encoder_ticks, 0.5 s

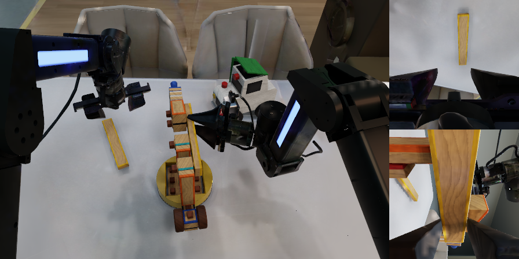R joints 9 152 69 84 -59 87, 462 -18 181, 37 93 0, 0 0 100, 31. L joints -15 137 104 -38 -11 -26, 523 163 177, 35 10 -93, -26 97 1, 59. Camera 5 27 702, 64 -7 -76, -11 -99 0
2151,3781,2836,3002,1377,3039,31,1874,3601,3235,1619,1926,1753,59

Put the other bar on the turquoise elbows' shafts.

2151,3781,2836,3002,1377,3039,0,1921,3759,3355,1649,1938,1755,57
